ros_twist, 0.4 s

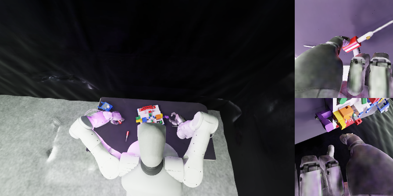R 461 -169 150, 37 60 -71, -86 51 -2, 26, tips -39 -77 198, -35 -109 197, -18 -75 99, 1 -78 91, 19 -87 80. L 407 313 62, 0 -1 -100, 74 -67 1, 16, tips -40 84 194, -40 109 195, -17 75 101, 3 76 93, 21 82 84. Camera -86 36 1324, 53 2 -85, 8 -100 2

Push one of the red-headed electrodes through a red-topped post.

right_twist: {linear: {x: 0.000, y: 0.000, z: 0.000}, angular: {x: 0.00, y: 0.00, z: 0.00}}
right_gripper: {position: 0.027}
right_thumb: {thumb_x: 0.000, thumb_y: 0.000, thumb_z: 0.000}
right_index: {index_x: 0.000, index_y: 0.000, index_z: 0.000}
right_middle: {middle_x: 0.000, middle_y: 0.000, middle_z: 0.000}
right_ring: {ring_x: 0.000, ring_y: 0.000, ring_z: 0.000}
right_little: {little_x: 0.000, little_y: 0.000, little_z: 0.000}
left_twist: {linear: {x: -0.022, y: -0.052, z: 0.017}, angular: {x: -0.02, y: 0.02, z: -0.04}}
left_gripper: {position: 0.012}
left_thumb: {thumb_x: 0.000, thumb_y: 0.000, thumb_z: 0.000}
left_index: {index_x: 0.000, index_y: 0.000, index_z: 0.000}
left_middle: {middle_x: 0.000, middle_y: 0.000, middle_z: 0.000}
left_ring: {ring_x: 0.000, ring_y: 0.000, ring_z: 0.000}
left_little: {little_x: 0.000, little_y: 0.000, little_z: 0.000}
